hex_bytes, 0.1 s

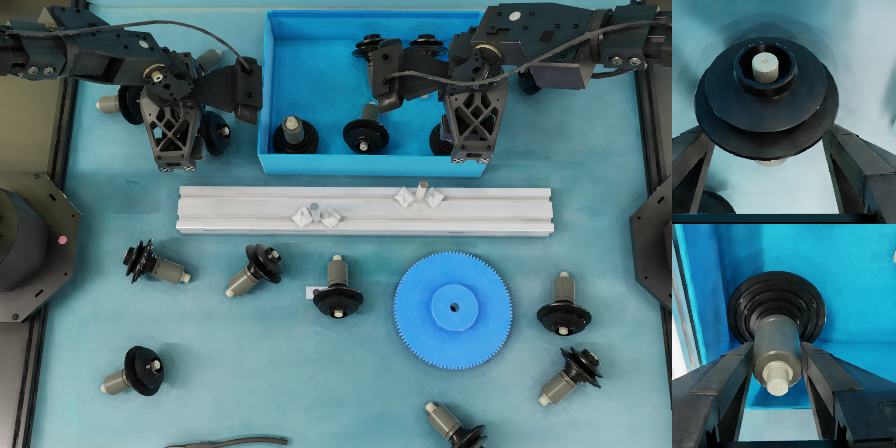R 145 725 335, 0 100 0, 3 0 100, 26. L -222 779 348, 0 100 0, 4 0 -100, 56. Camera 801, -2 96 27, 100 2 0

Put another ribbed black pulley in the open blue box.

800800800800800800614800800800800800800BE4
